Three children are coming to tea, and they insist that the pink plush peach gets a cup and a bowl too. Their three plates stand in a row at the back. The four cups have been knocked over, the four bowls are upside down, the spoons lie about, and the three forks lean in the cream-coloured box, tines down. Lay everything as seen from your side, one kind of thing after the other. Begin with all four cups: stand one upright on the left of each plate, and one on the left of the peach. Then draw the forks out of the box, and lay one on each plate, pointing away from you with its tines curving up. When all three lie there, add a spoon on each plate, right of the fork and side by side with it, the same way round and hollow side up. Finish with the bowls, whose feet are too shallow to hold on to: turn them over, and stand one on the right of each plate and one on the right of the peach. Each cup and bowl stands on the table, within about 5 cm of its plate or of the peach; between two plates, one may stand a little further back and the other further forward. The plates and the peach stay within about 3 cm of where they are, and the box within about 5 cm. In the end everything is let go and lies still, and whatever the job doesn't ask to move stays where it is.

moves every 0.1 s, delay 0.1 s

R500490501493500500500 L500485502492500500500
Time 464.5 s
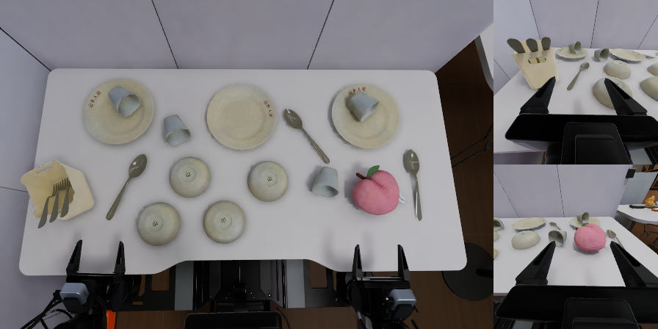C577 R579682243502500600600501498094 L415689246503504600600500497094

R500482503486500500500 L500470503484500500500
R500476507482500500500 L499460507481500500500
R501479510480500500500 L499461509481499501500
R500482513479500500500 L500466512480499501500
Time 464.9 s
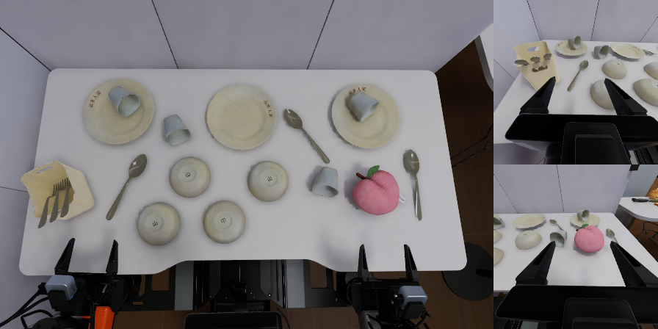C577 R579674244502514599600501498094 L416678247505525597600499495094

R498482515479499500500 L497467514480497500500
R500484517479500500500 L495470517480497500500
R496485519479499499500 L497472519480498501500
R498493514486498499500 L503483513488501501500
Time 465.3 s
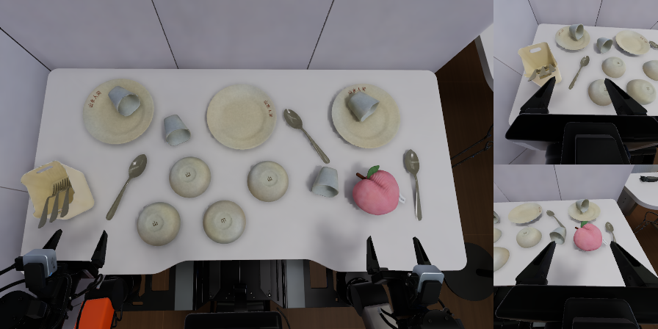C577 R579666249502537593600500497094 L414666252502550586600497500094

R502494516487500500500 L507485515488504501500
R509493517483504500500 L500484517483501500500
R509487524481504500500 L498479528481499501500
R502489528480500500500 L497482530480498501500
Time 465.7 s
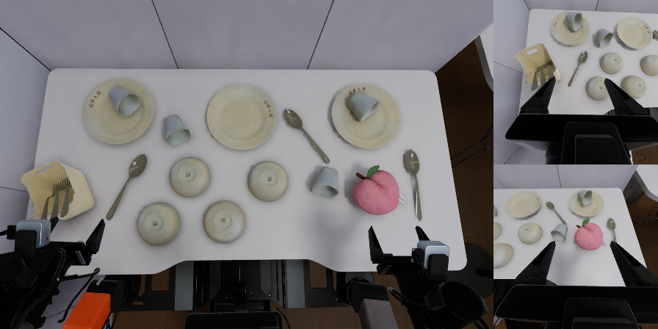C577 R579659255502555583600499498094 L415659260504570572600497497094

R500492531480500500500 L502489526487498501500
R500493533479500500500 L505495523495498501500
R498499527485500500500 L513505520498497502500
R498504521491501500500 L519511524498495503500
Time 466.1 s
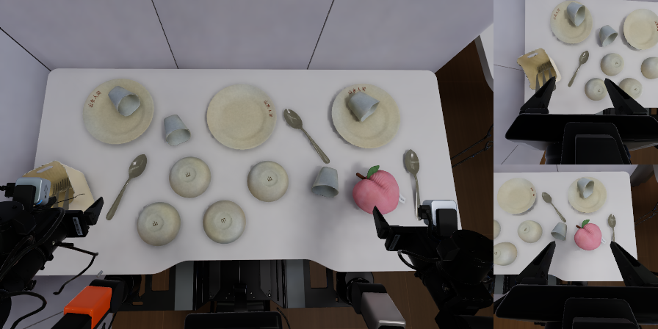C577 R579654264502570572600499499094 L416656268501577564600497501094

R497507512494500499500 L525516526497496504500
R494510508496501499500 L526519525496496504500
R490515506497502498500 L526519525497496504500
R486518504497502498500 L525518525497495504500
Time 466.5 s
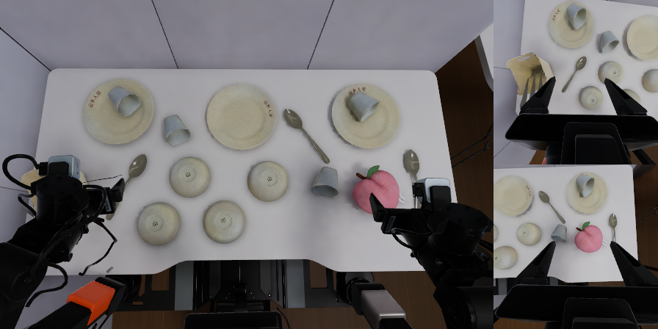C577 R577656270505574568600498495094 L426662279492579561599502511094

R489514501497500498500 L517512516498497503500
R487518502497500498500 L517511516498498502500
R484524503497503497500 L519512520499495502500
R479530503495502497500 L524518525498495504500
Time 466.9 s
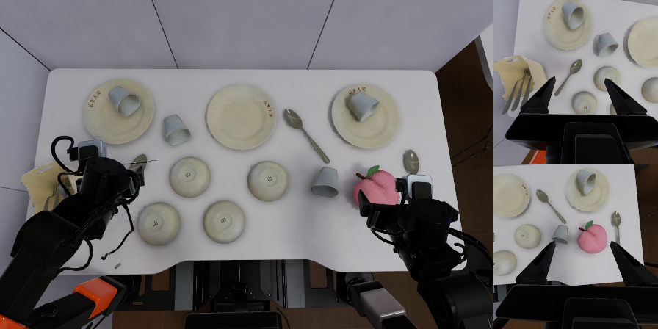C577 R574661271509574566599496491094 L432666285487580558599504516094

R484522501496500497500 L516514516498497503500
R485521501496501497500 L516512516499497503500
R483524502497503497500 L519511520500495503500
R480530502495502496500 L525518524497495504500
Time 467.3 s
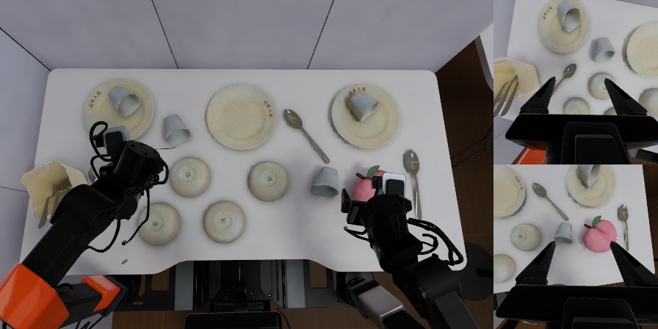C577 R567670273514576563599494485094 L441672294480580556597508523094

R486523500495500496500 L516514516497497503500
R487522501496501496500 L515512516499496503500
R485525503497504497500 L517513519499494503500
R482531503496503496500 L523519524497495504500
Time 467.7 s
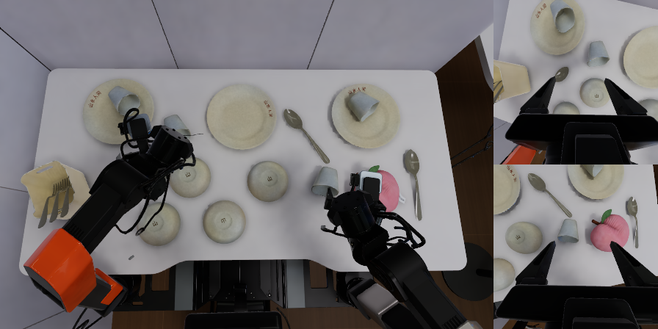C577 R562677274518577561598492482094 L447676300475581553595511528094

R488523501496501496500 L515515517498497503500
R490522501496501496500 L514515515500497502500
R490521502497502496500 L513517516501495502500
R490523502497502496500 L515522517500496503500
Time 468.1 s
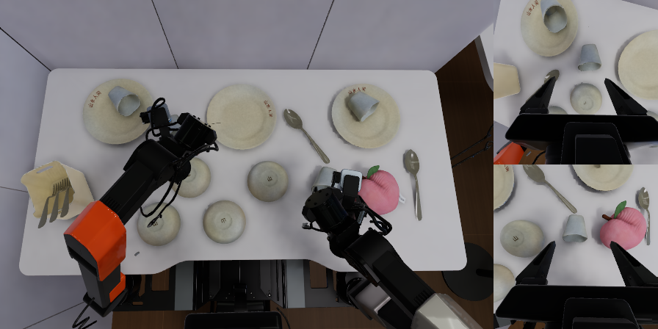C577 R556685275523579557597488478094 L454683308469581550593514535094

R492520501497502496500 L512521514499497503500
R497516502497501497500 L506516510
R500513502498500498500 L502512508
R502511502 L499511507501499501500
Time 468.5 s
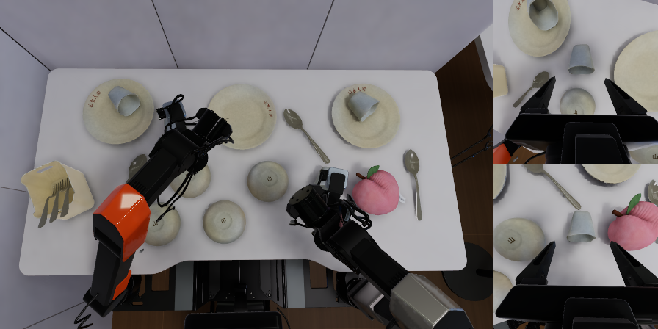C577 R553690276525579555596486476094 L458689312467581549592516537094

R503509501 L498510506
R503507501 L498510505
R503506501 L497509505
R503506501 L497509505500499502500
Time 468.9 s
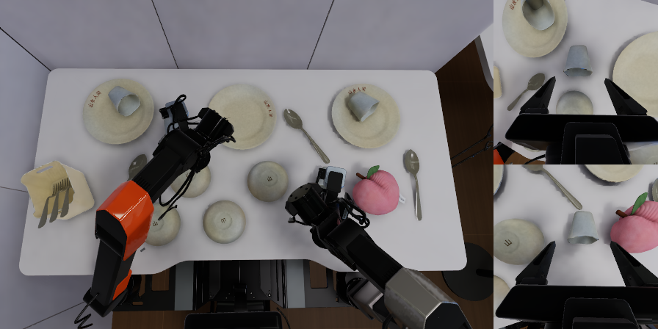C577 R553693278526579556596486476094 L458693314467580549592515537094

R503507500 L497509504
R502506499498500498500 L498507504
R502505499 L497504502
R502503499 L497502502
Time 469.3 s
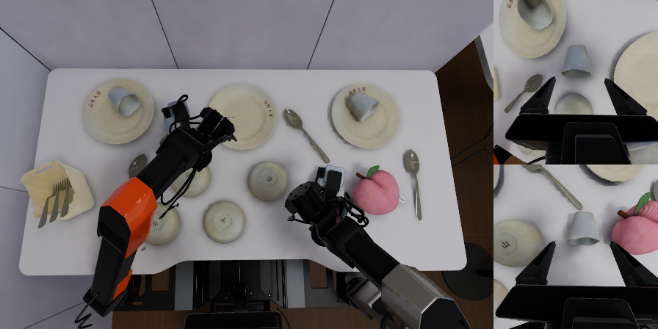C577 R553695278526579555596485476094 L458695315466580549591516538094

R502502498 L497501501
R502502498 L497501501
R502502498 L497500501
R502501499 L498501501
hold
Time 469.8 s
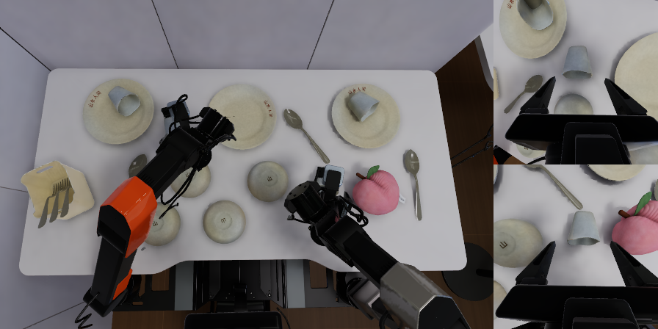C577 R553695278526579555596485476094 L458695315465580549591517538094

hold
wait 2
R505510505 L494510506500501500500
R508517509 L489518512500503500500
R510520510 L487519511
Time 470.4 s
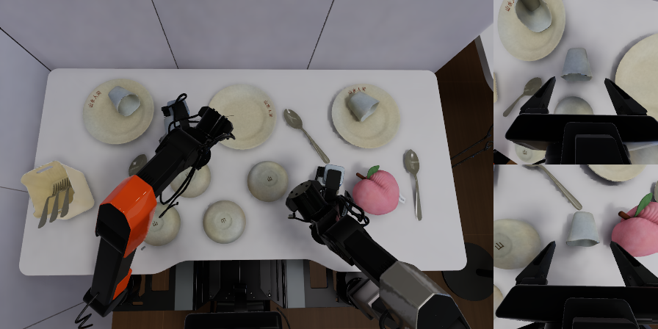C577 R555698280527579555596484477094 L456699318465579550592517536094

R508517508 L490515508500501499500
R505512505 L495508505
R503510505 L496507504
R503509506 L497507504
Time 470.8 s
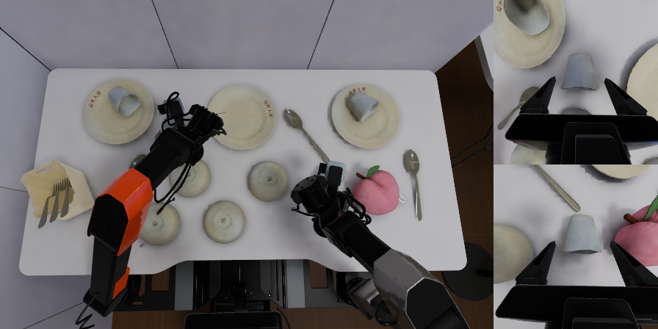C577 R557702282527579555596484476094 L453703321466579551592517535094

R503509505 L497507504
R503508504 L497506504
R502508504 L498506504
R502507504 L498507503
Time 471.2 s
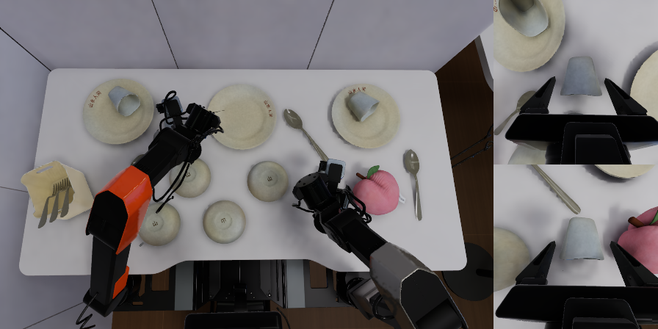C577 R558705284527579555596484476094 L452705322466579551592517535094

R502507504 L498507503
R501505503 L499505502
R500503502500501500460 L500503501500501500460
R499502501500501500460 L501501500500501500460
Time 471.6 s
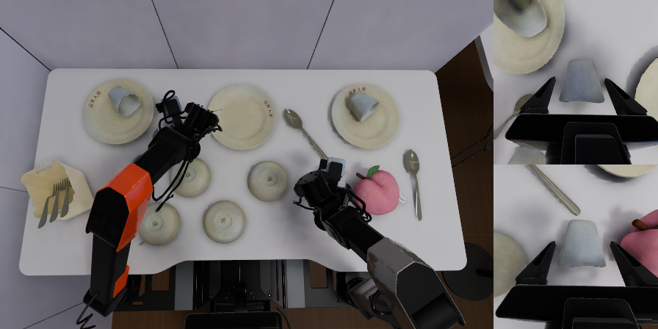C577 R559707286527579554596483476087 L451707324466579551592517535087

R499501500501500500460 L501500500500500499460
R499501500501500500460 L501500500500500499460
R499500500500500500460 L501500500500500499460
R499501500500500500460 L501500500500500499460
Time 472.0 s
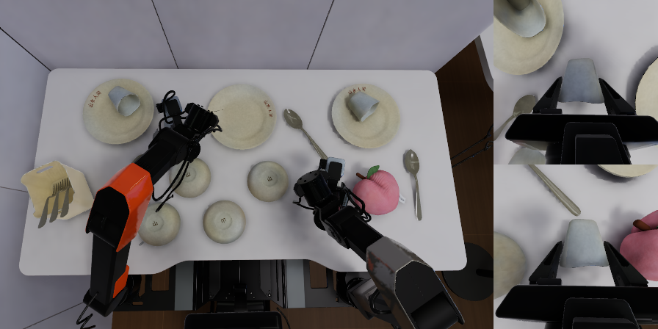C577 R559707286528579555596484476070 L451708324466579551592517534070

hold
hold
hold
hold
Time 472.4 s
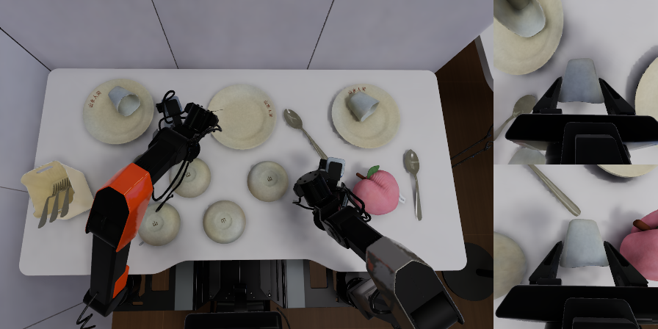C577 R559707286528579555595483475070 L451708324467579551592517534070

R500490502500502502490 L498489500499502502490
R499480505499504503490 L496479500498503503490
R498474513500509508490 L489469503496507506490
R497472521501513512490 L484465507495511509490
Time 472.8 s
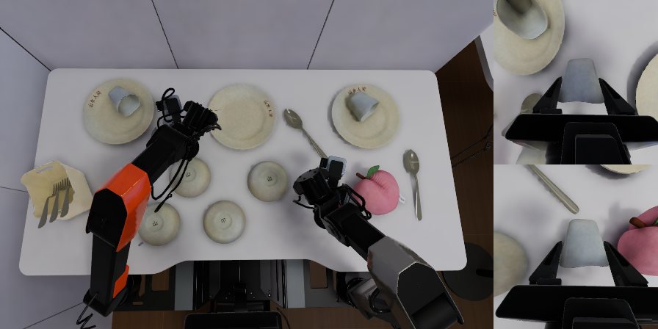C577 R559703286527582550595487470070 L450703323466581548594523527070

R499478524500515513490 L480469507495511510490
R499484525499516513490 L479475506495512511490
R499488525499516512490 L477479505494512511490
R499489525499515512490 L476480505494512511490
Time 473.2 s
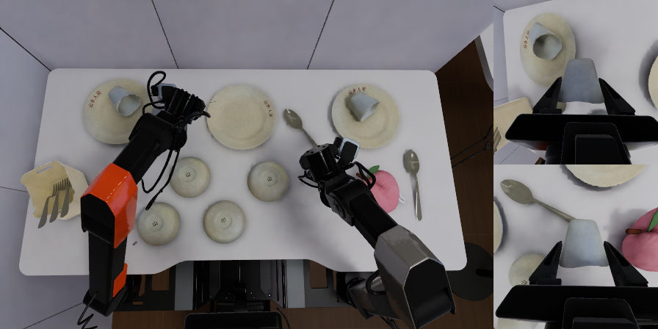C577 R557696295521587544587504450070 L442694325463580547592539505070

R499489526498515512490 L476480504494512511490
R499489526498516512490 L476482503494512511490
R499489527499516512490 L474483503494513510490
R499491526499515512490 L472483503494513510490
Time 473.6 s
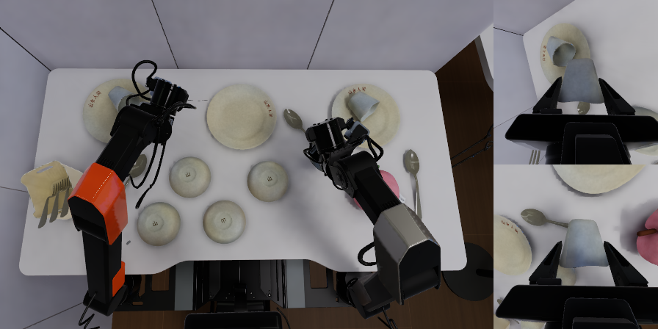C577 R555693302515591538574515435070 L434690326460580545585551484070

R500492526499515512490 L472484503494512510490
R500492525499515513490 L473487503494512510490
R500494524499515513490 L473489503493513509490
R501495523500515512490 L473489503493512509490
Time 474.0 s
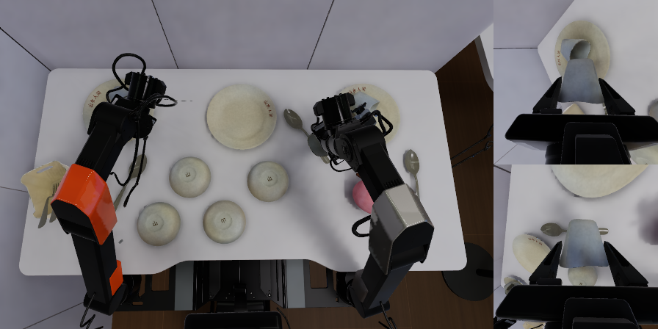C577 R554690311505594533555525420070 L424685327458579544571559461070

R502498521500515512490 L472490503493512510490
R502499519500515513490 L473491504493513510490
R503500517500515513490 L473492504493512509490
R503500516501515512490 L474494504493512509490
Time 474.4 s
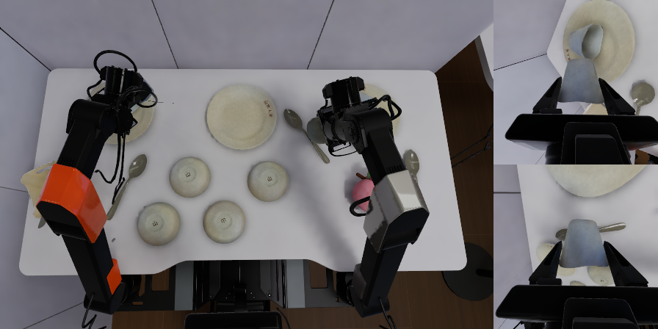C577 R553690318495595532531532410070 L414683328456579543552561441070

R503500515501515512490 L474495504493512510490
R503500515501515513490 L474496504493512510490
R503499517502515513490 L474498503492512509490
R504500516502515512490 L474499504492512509490
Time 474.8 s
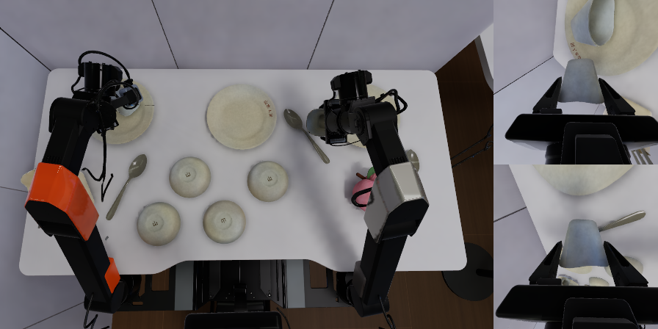C577 R553691323485593532505533406070 L404683329454578542530558424070

R503500516501515512490 L474501504491512509490
R503500515500515512490 L475503504491511509490
R503502516500515512490 L475504504491511509490
R503502518501514513490 L475505504490512509490
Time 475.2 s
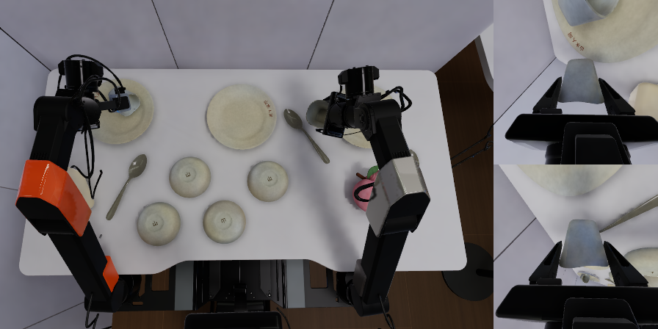C577 R552693330476590536475530408070 L394685330452578539505547412070

R503502517500514513490 L475506503490511509490
R504501516500515512490 L475508503490511509490
R504501515500514512490 L476509503489511509490
R503501515500514513490 L476510502489510509490
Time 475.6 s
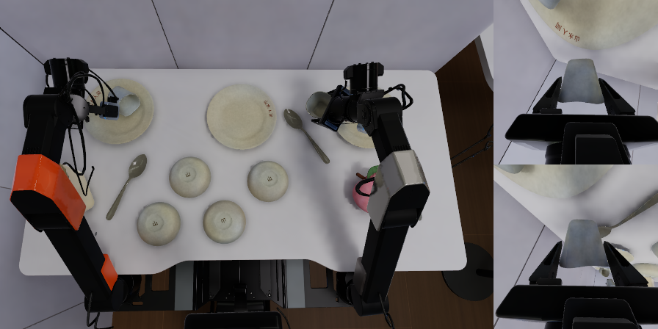C577 R552695335469586540454523414070 L386688331449578536485533407070

R504502515499514513490 L476513502488510509490
R504503515499514513490 L476514501488510509490
R503506513499513511490 L479516501490508508490
R503507510500510509490 L482516501492507507490
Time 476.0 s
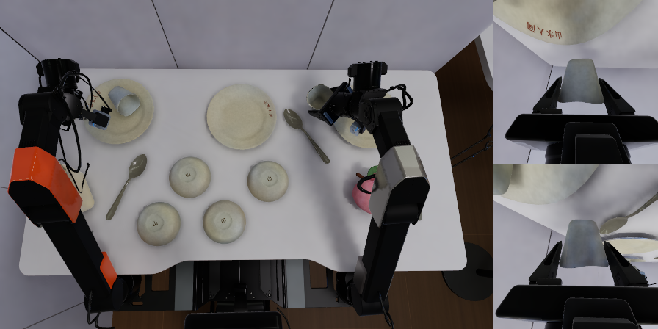C577 R552697342462580546432509427070 L376695332445578530466512407070

R502506507500508508490 L486516500493506506490
R503502506501505505490 L490510499496503504490
R503502504501503503490 L493508499498501503490
R503502504502502502490 L495506500
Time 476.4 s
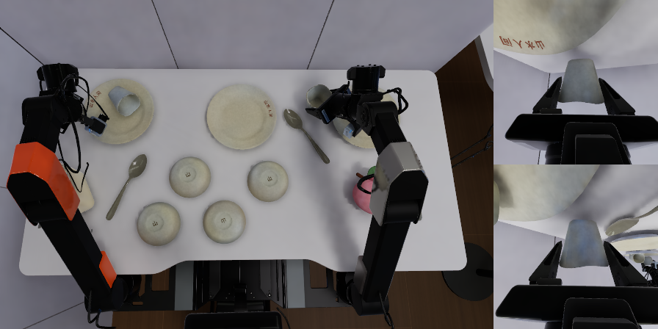C577 R552701343460579547426502432070 L373700332444578528460504409070

R503504503501502502490 L496506500499501502490
R503503502 L496505500
R502503502 L496505500
R502502502502501502490 L496505500499500502490
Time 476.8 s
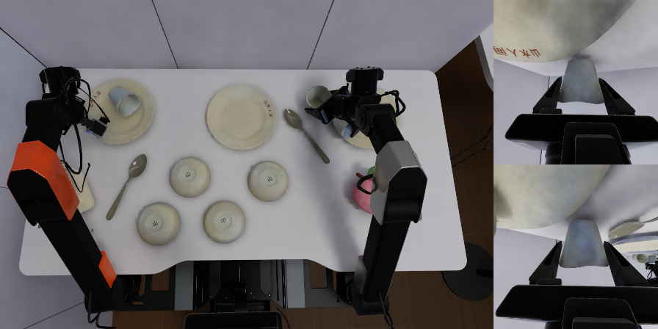C577 R553705344459578547425500434070 L372704332443577528459502409070

R502502503502502502490 L496505499
R503500501 L497503500
R503498500 L497499500
R503497500 L498497500
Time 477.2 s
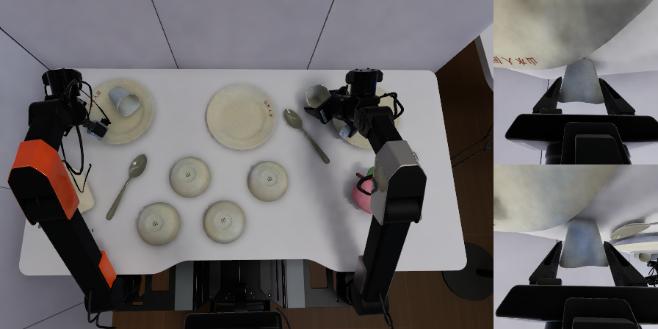C577 R552705345458576550424501435070 L372706332443578527458501409070

R503497500 L498497500
R503497500 L498497500
R503497500 L498497500
R503498500 L498498500
R502498500 L499498501
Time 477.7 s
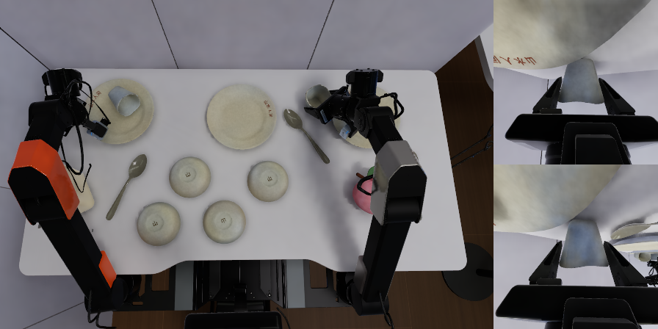C577 R552705345458576550424500435070 L371706332442577527458500409070

R501499500
hold
hold
hold
R499499500500500500524 L500499500500501500525
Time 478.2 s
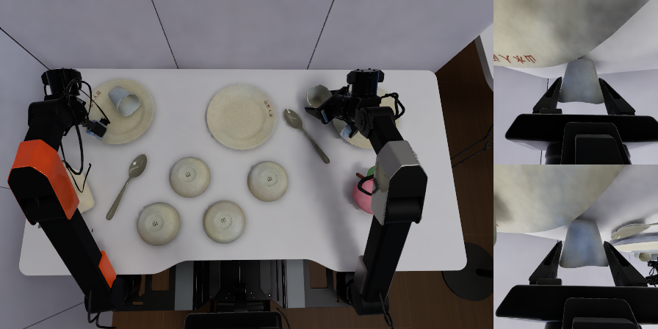C577 R553705345458576550424500435070 L371705332442577527458500409070

R500499500500500500524 L500499500500501500525
R500498501500500500520 L500500500500500500520
L500503499
R502494497 L503497497
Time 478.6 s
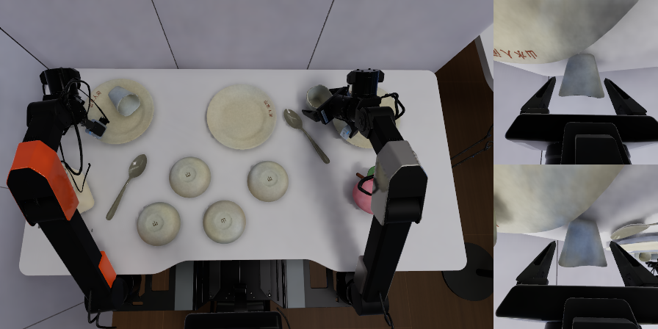C577 R553705345458576549424500435093 L371704332442576528458501409093

R505488494 L507491496
R508485490501500499500 L511489495
R510485488502499498500 L515488496501501498500
R516491480502499496500 L525496492501502496500
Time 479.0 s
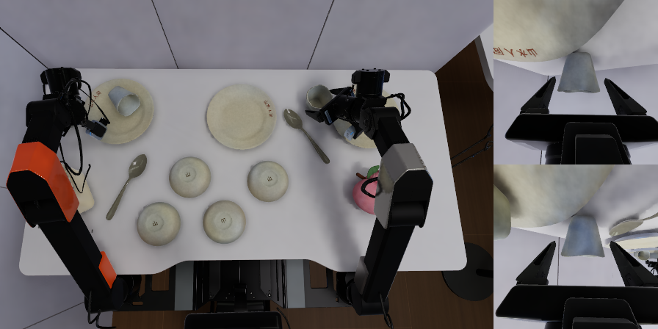C577 R555701342459576550424501435093 L373702330442577527459500409093

R522497473502499494500 L532502488501503495500
R517498480501500496500 L525504491500503497500
R511491487501500497500 L522503494500503496493
R509489491502499496500 L525503496501503495493
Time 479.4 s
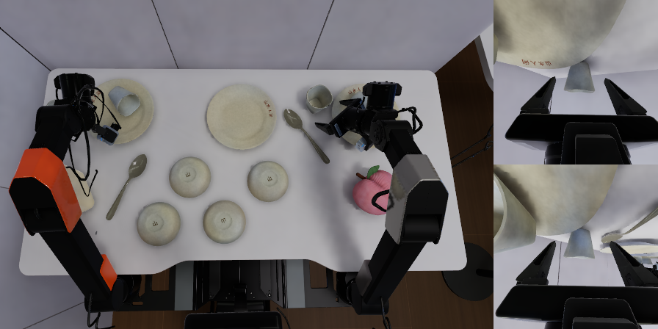C577 R562701334463578550425507434093 L383702327447580529456504410091

R513477492502498494493 L529495500501504494500
R517469494502498493493 L529487505502505494500
R512473499503499496500 L518488506502503496500
R512481501503500497500 L519485508502503495500
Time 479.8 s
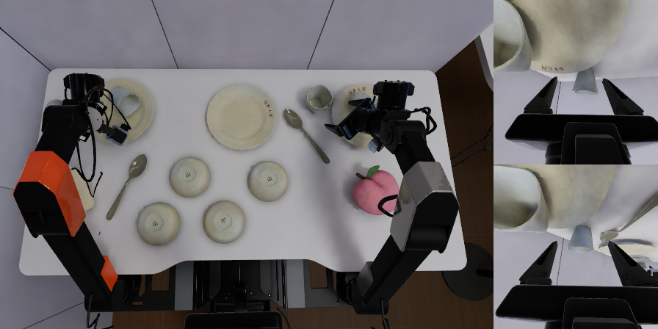C577 R567692332468579551427514433086 L392699328454582533452509412087

R514489499501499496500 L526481510502505493500
R517491499500499496500 L529478513504506493500
R526492500501499495500 L531482511505506492500
R534495500502499493500 L532488509504506491500
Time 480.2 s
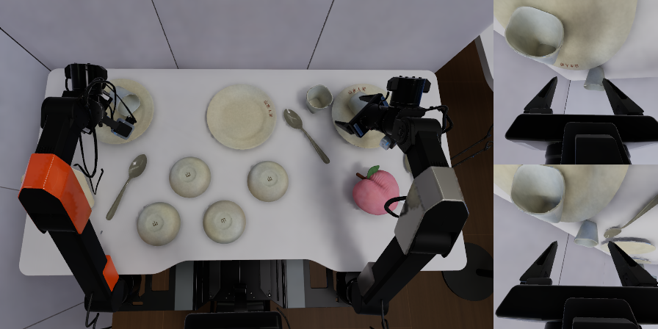C577 R572689331471581552430519431086 L400692331463585539449516416087

R536498500501500493500 L531491507504506492500
R526499500501500495500 L522493506503505495500
R520501501501499496500 L519496505502504496500
R518503501501499495500 L517497505503504495500
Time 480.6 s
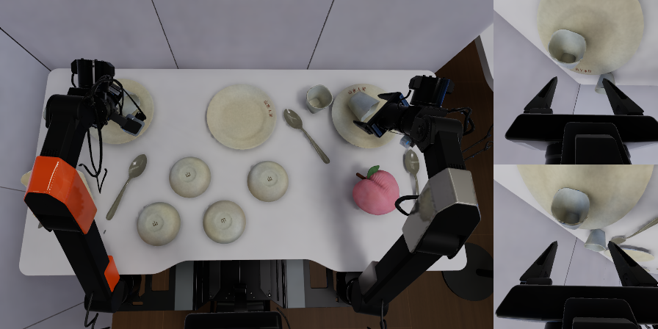C577 R583687331477581554433527431086 L410689334474585545445525420087

R517503502500500496500 L517500503502504495500
R513503501500499497500 L513500502501503496500
R508505503 L509502503501502498500
R504508504 L505505504
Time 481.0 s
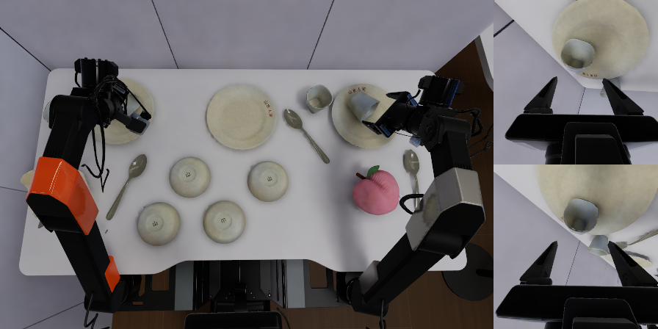C577 R589688331480582554436531430086 L415689336480585548443530424087

R502510505500500499500 L504507504
R502510505 L504508504500501499500
R501509505 L504509504
R501508503499499499500 L503507503
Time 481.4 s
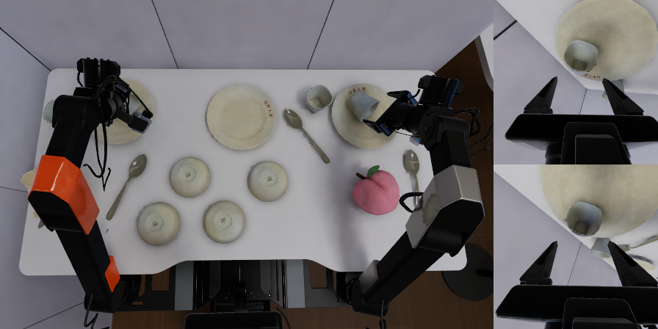C577 R590689333481581555436532431086 L416690337481585549443531424087

R500506502 L502504501
R500504501 L502502500
R499502501 L502501500
R499502501 L502501500
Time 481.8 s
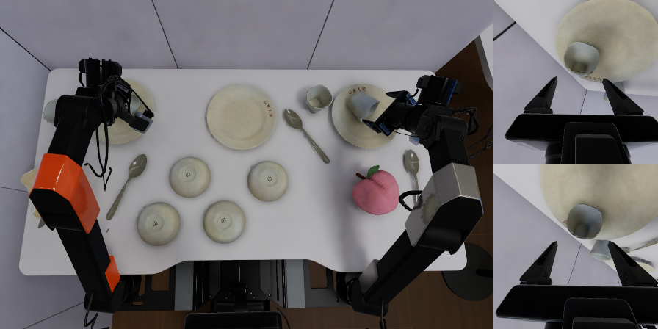C577 R590690334482582555436533430086 L416692338481585549443531424087

R500502501 L502501500
R500502501
hold
hold
hold
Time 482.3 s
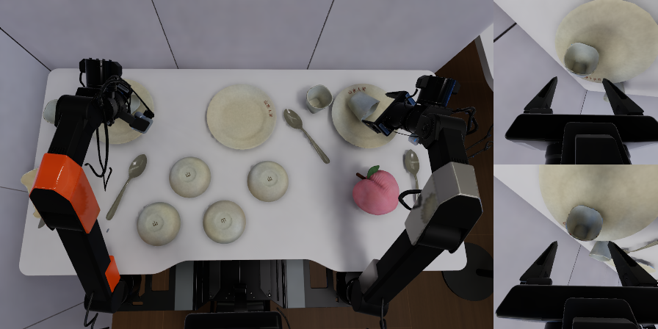C577 R590691334482582554436532430086 L416692338482585549443531424087

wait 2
R497510506 L497511505500495499500
R495519511 L495519509500491499500
R493522512 L493524510499491500500
R493522509 L493520508499493501500
R496513505 L495510505500496501500
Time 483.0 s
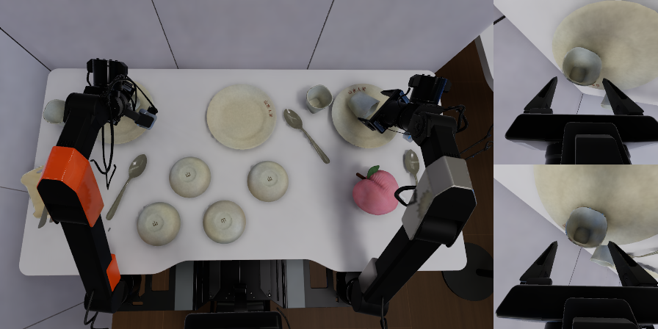C577 R589696337482581555437533430086 L415698340478586547451532419087

R497510505 L497507504
R497509505 L496506505
R497509506 L495508505
R497509505 L495509504
